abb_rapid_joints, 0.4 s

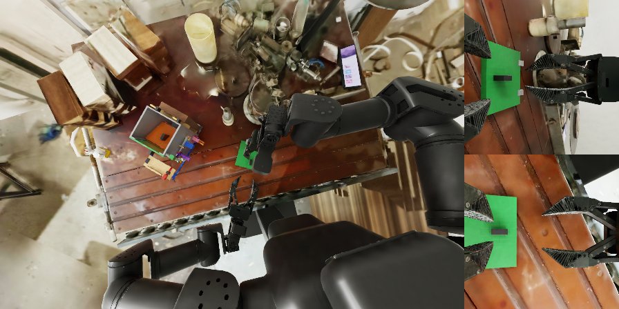R joints -70 -26 86 -115 -3 26 80, 256 61 68, -36 20 -91, 49 87 0, 28. L joints -24 72 -117 -130 9 -26 65, 177 105 46, 83 -47 -28, -49 -87 0, 55. Camera 288 136 700, 1 1 -100, -25 -97 -1
T_ROB_R: MoveAbsJ [-70.4,-25.9,85.9,-115.5,-3.2,25.8,79.7], vmax, fine, tool0;
T_ROB_R: g_MoveTo 27.8;
T_ROB_L: MoveAbsJ [-24.0,72.0,-117.5,-130.0,9.4,-26.4,64.9], vmax, fine, tool0;
T_ROB_L: g_MoveTo 54.7;

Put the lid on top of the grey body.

T_ROB_R: g_MoveTo 29.6;
T_ROB_L: MoveAbsJ [-25.2,70.1,-116.0,-129.5,12.6,-25.1,63.8], vmax, fine, tool0;
T_ROB_L: g_MoveTo 36.4;
